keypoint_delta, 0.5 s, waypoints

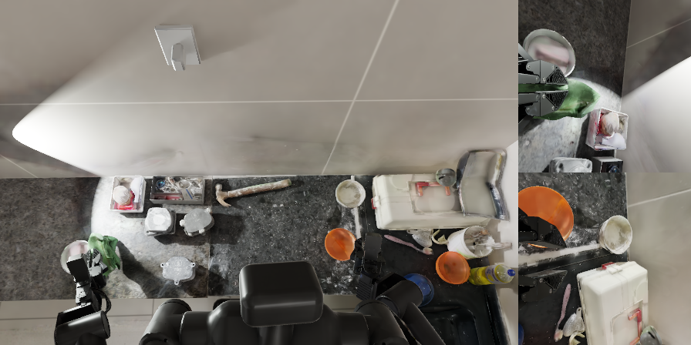R 368 1270 232, 26 75 61, 96 -16 -21, 35. L -580 1267 194, -34 65 68, 93 15 33, 9. Camera 1434, -1 93 36, 100 1 0

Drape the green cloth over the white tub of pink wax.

R500500500496501501505499499 L502498502492498499508501505
